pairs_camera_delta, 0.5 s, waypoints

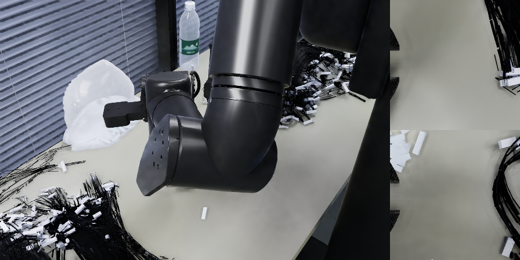R 68 3 1055, 0 78 63, 90 27 -33, 29. L -51 105 926, 0 78 62, -6 -62 78, 29. Camera 707, 0 -78 -63

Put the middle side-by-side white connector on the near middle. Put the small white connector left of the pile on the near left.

R: position x=+24 y=+78 z=-88 rotation rx=-0.5 ry=-20.6 rz=-16.3 grip=-29 | L: position x=+41 y=+45 z=-41 rotation rx=+0.0 ry=+8.5 rz=+6.5 grip=-29
